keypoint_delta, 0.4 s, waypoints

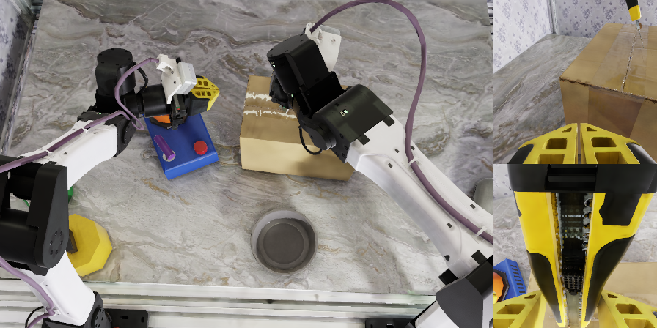R 68 681 409, -8 69 72, 96 24 -12, 35. L -81 767 429, 94 21 26, 26 0 -96, 0. Camera 935, -2 94 35, 100 2 0

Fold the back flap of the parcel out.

R441510469546436543478423552 L495506500503484496503484496
